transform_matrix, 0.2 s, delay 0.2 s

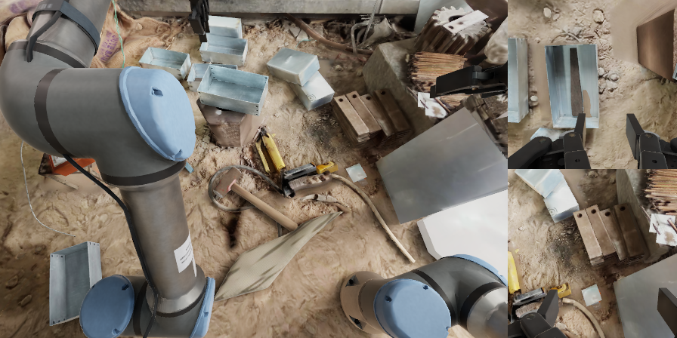R 372 -358 419, 48 2 -88, 1 -100 -1, 87. L 739 168 266, -4 1 -100, -100 9 4, 39. Camera 71 -2 761, 40 2 -92, 1 -100 -2
right matrix: 0.876 0.010 0.483 0.372 0.002 -1.000 0.016 -0.358 0.483 -0.014 -0.876 0.419; gripper: 0.087
left matrix: -0.091 -0.995 -0.035 0.739 -0.996 0.091 0.012 0.168 -0.009 0.036 -0.999 0.266; gripper: 0.039

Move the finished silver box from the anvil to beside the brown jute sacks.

left matrix: -0.178 -0.984 -0.016 0.629 -0.984 0.178 0.005 0.129 -0.002 0.017 -1.000 0.289; gripper: 0.040
